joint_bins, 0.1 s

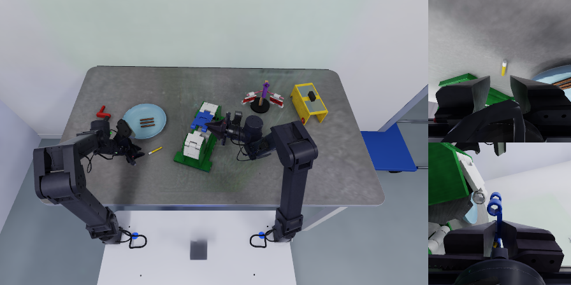R joints 17 117 47 66 -53 97, 387 -31 154, 33 95 0, 21 -8 97, 6. L joints 9 93 48 -28 39 58, 320 243 58, 29 -58 -76, 83 55 -10, 27. Camera -166 -34 928, 52 -2 -85, -1 -100 2

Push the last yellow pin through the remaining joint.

128 128 128 128 128 128 0 129 129 122 137 131 128 81
